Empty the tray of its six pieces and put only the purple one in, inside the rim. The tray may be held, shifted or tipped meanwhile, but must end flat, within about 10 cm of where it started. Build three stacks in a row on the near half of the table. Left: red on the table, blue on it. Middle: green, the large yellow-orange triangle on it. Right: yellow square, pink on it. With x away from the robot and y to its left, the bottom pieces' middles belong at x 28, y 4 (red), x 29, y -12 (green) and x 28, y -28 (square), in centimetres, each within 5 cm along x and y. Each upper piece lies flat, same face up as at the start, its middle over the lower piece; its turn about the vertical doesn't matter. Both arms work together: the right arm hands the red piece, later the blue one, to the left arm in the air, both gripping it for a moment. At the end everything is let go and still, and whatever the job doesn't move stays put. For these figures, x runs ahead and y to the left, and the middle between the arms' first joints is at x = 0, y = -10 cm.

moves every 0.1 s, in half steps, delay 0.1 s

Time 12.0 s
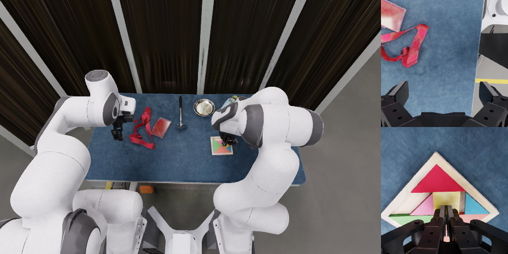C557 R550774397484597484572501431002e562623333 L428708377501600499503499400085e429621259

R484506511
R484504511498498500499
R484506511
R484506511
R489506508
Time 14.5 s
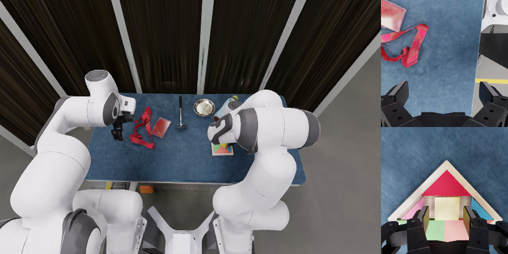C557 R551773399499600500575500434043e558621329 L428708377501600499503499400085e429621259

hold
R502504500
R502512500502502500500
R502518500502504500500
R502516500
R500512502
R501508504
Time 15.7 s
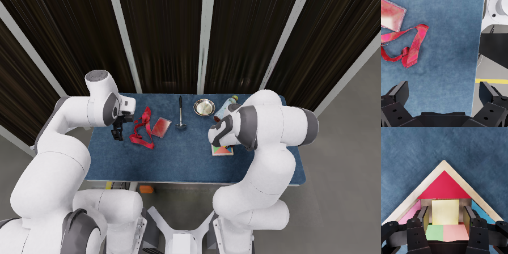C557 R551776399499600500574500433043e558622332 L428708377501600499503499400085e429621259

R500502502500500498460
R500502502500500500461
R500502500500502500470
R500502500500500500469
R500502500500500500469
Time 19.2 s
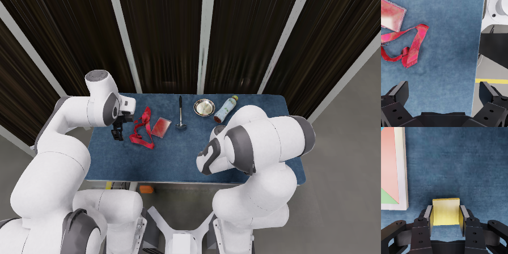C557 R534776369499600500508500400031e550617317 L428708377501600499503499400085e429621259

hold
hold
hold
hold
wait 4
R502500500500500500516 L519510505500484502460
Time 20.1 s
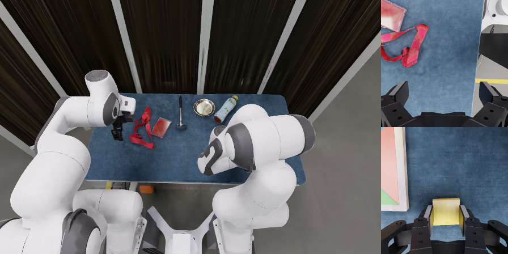C557 R534776369499600501508501400031e550617318 L428708377501600499503499400085e429621260

R500500500500500500516 L538520509501466504460
R500490500500500500516 L557534514503466504463
R500480500500500500508 L560536518503468504472
R500478500 L547528514500476502481
R498480521502508510500 L549526514500476502490
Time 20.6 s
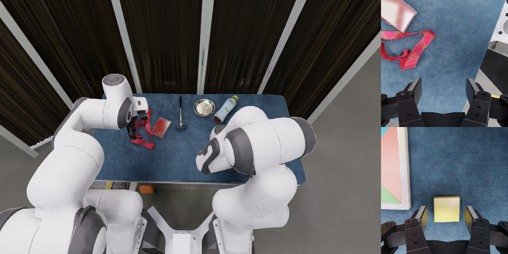C557 R534774370500600501507501400046e549616315 L439714379498600500528501404050e432620263

R497480541504516520500 L556530516502470502500
R496480545505516519500 L551528513503476504500
R499482539504516520460 L551530513500476502500
R508484533506518521460 L551528515500472502500
R511486528506514521460 L550528516500478502500
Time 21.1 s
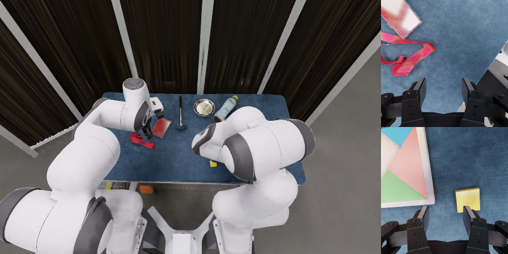C557 R535769378486599506493505400037e548615312 L452721382496600501551502414044e435617271

R509488527505514519468 L553530515500476502500
R508492523504518520477 L551528515502470502500
R510494523505516519487 L549526514501476504500
R510498531505516519500 L553528515501476504500
R507500539506518521500 L552528517500472502500
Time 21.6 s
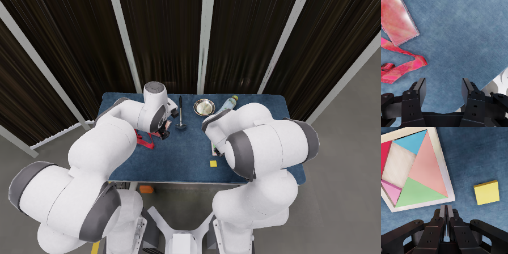C557 R537766385471595514477507403002e550615313 L466728385494600500569504428044e439615281

R507500539505514519500 L550528516502476502500
R512502543505514519500 L550530516501476504500
R510504543505518519499 L550528517501472504500
R506504544505516517499 L551528515500476502500
R509506539505514515499 L548526516502478502500
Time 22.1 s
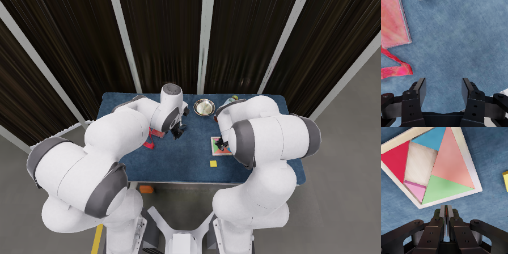C557 R540766397456587525459505409002e554617320 L481736389493600499585506448044e441614296

R506506533505514515499 L539522513503478504500
R506506535507514515499 L543522513501480504500
R509510525504510511499 L534520510500484502500
R505510519502508512499 L522514510500486502500
R503508516502508510499 L519510507500486502500
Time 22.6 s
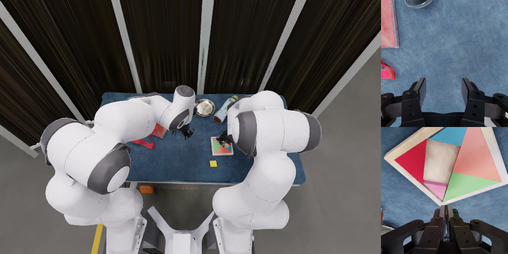C557 R541767403450581532450503414002e557620326 L489741391491600499592508463044e441615307

R504510511503508508499 L519510505500488502500
R502510510503508508499 L513508506500490502500
R500508510503506508499 L513508504500492500500
R504508511503506506499 L515508503500492500500
R504508511501506506499 L515508503500492502500
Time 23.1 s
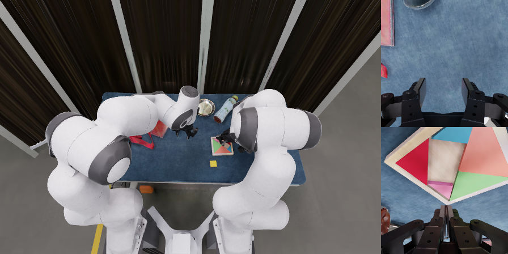C557 R542768406446576537444501417002e558621329 L493743392490599498596509472044e441616312

R501508508501504506499 L513506504500494502500
R503506504 L507502503
R502504502
hold
hold
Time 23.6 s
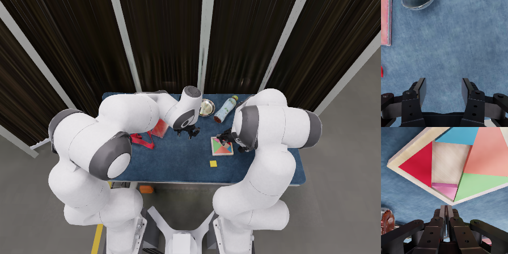C557 R542769407445574538442500418002e559622331 L495744392490599498596510476044e441617315

hold
hold
R498512500
R498520500500498500499
R498522500
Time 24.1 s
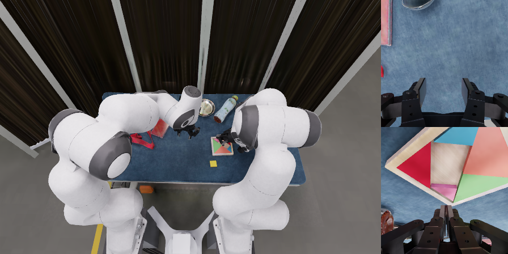C557 R542770407445574538443500418002e560623332 L495744393489599498596510475044e441617315

R500516502
R500508502
R502508500
R502506502
R502506502
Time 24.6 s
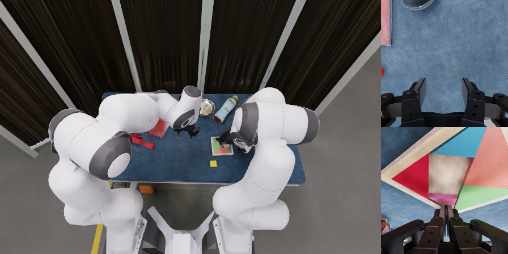C557 R541773407445574538443499418002e561624335 L495744393489599498596510476044e441617315

R509504494
R516504487
R521504482
R521504480
R519504480
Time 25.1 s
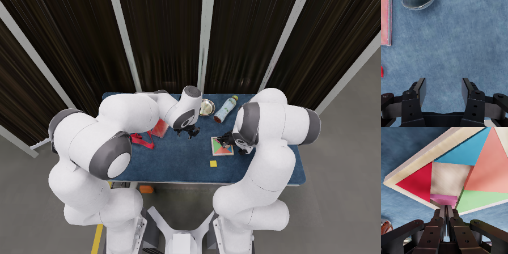C557 R544774406445574539443500418002e561624335 L495744393489599498596510476044e441617315

R517504481
R519504480 L517506503502488500500
R517504481 L532510507502476502500
R517504481 L555516511500474502500
R517504481 L561518513501476504500
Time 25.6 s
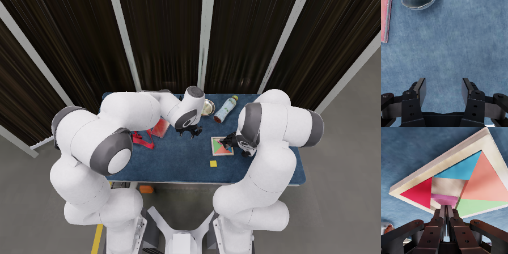C557 R547774402445574539443500418002e563624334 L501746394489599497599510489044e441619321

R518504478 L564518517501474504500
R519504480 L562520515503474504500
R519504480 L562522515502474502500
R517504481 L562522515502474502500
R517504481 L562524515501476504500
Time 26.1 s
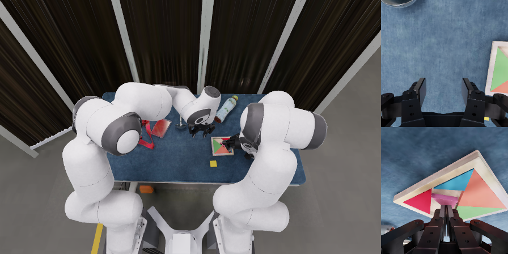C557 R551774400445574539443500418002e564623332 L515751397488599496599512512044e445626335

R517504479 L562526515501476504500
R517504481 L560528516501474504500
R517504481 L555530514500476502500
R512504486 L534518510500486502500
R506504489 L528516507502488502500
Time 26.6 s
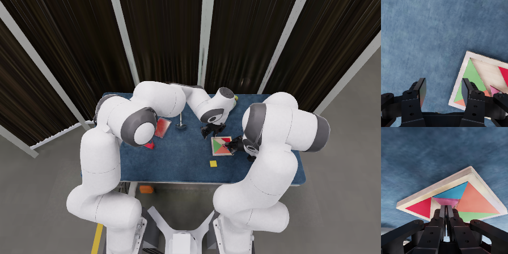C557 R554774397445574539443500418002e565623331 L530758400487599493593515533044e453635345

R503504493 L523516506502486502500
R503506493 L529522505500488502500
R503506493 L523522504500490500500
R503506493 L511506504
R503508493 L506504501502494500500
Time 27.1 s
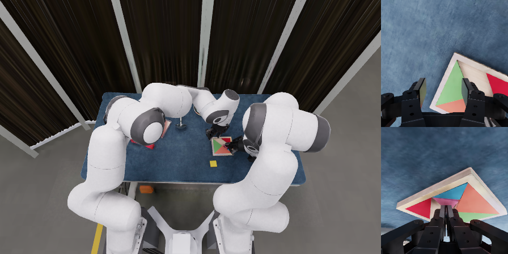C557 R554774396445574539443500418002e565623331 L535763402487599492589515543044e458641349

R503508493 L506508499500492502500
R503510493 L508514501500492502500
R503510493 L511514502500492500500
R503512493 L509512503500492500500
R503514493 L508510501502492500500
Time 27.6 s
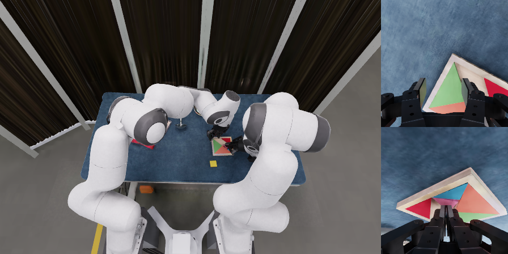C557 R554774396444574539443500418002e565623331 L536766402486599492585516550044e460643350

R503514493 L506506499
R503514493 L506502497
R503514493 L502498500
R503512493
R503512493
R503514493
R503512493
R503512493
R503514493
R503512493
R503512493
R503514493 L502516498
R503516493 L501528496
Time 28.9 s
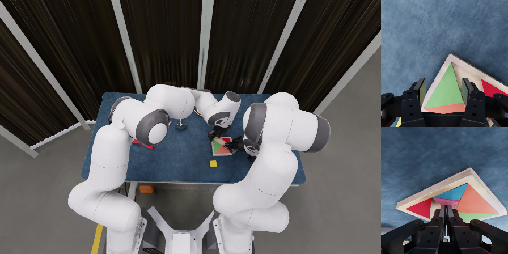C557 R554774396444573539443500418002e565623331 L537767402487599492584516552044e461644350

R503516493 L504528497
R503516493 L504524499
R503516493 L502516502
R503516493 L504518499
R503516493 L504518501
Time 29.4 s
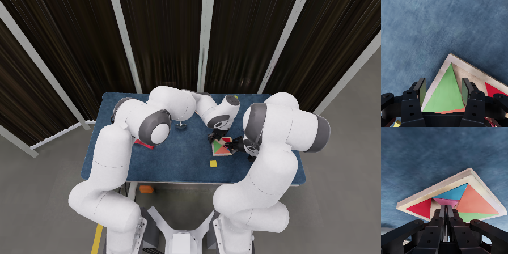C557 R554774396444573539443500418002e565623331 L537773401487599492584516552044e462646351

R503516493 L503516504
R503516493 L503514504
R503516493 L502516502
R503516493 L502516502
R503516493 L502512502
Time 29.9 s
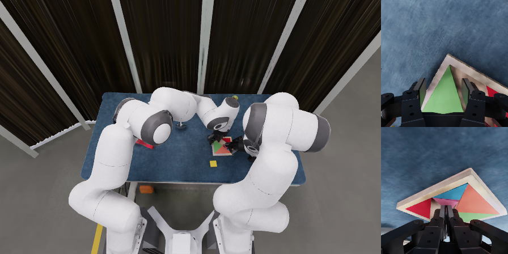C557 R554774396444573539443500418002e565623331 L538776401487599492584515552044e463648352

R503516493 L500510502
R503516493 L500508500
R503516493 L500508500
R503516493 L500508500
R503516493 L500508500
R503516493 L500508500
R503516493 L500508500
R503516493 L496504499502502498500
R503516493 L491498496503502493500
R503516493 L489500494506500487500
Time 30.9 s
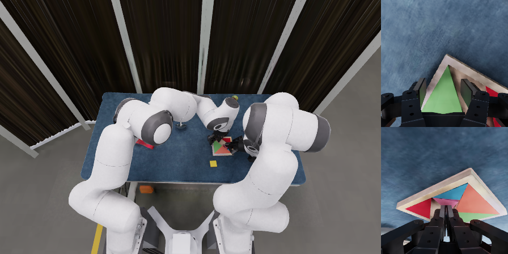C557 R554774396444573539443500418002e565623331 L538776401489599494585513551044e462647352

R503516493 L486504492507500484500
R503516493 L491506494509500484500
R503516493 L492506491511500484500
R503516493 L493502493510500486500
R503516493 L493500493508500486500
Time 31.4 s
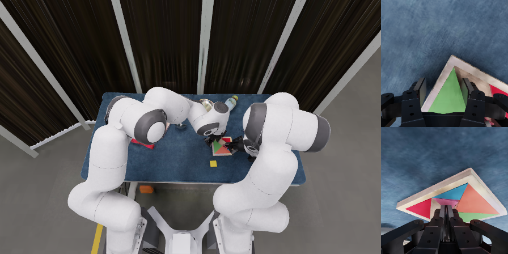C557 R554774396444573539443500418002e565623331 L536777401502600501586498552044e458642350

R503516493 L492496491506500491500
R503516493 L490496492506500491500
R503516493 L492494489508500488500
R503516493 L492494487507500484500
R503516493 L492496487509500484500
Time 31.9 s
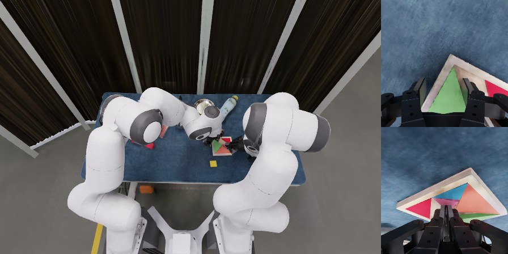C557 R554774396444573539443500418002e565623331 L536775400514599509584483551044e455639348

R503516493 L494496487507500484500
R503516493 L496500487505500493500
R503516493 L498504486
R503516493 L498506488
R503516493 L498506488
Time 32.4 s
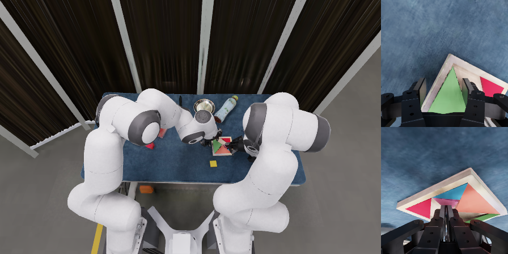C557 R554774396444573539443500418002e565623331 L535773400523596515582473550044e454637346

R503516493 L498506488
R503516493 L498506488
R503516493 L498506488
R503516493 L498506488
R503516493 L498506488496500503460
R503516493 L498506488496500503460
R505516493 L496508487496502503460
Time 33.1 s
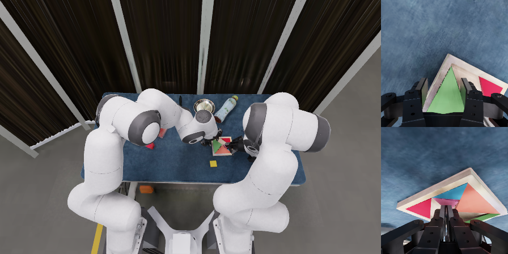C557 R554774396444573539443500418002e565623331 L536773401523596515582472550036e454637346

R505518493 L491512483496502503469
R505518493 L489514484496502503472
R507518493 L489514484496502503472
R507516493 L489514484497502505472
R507516493 L489514484
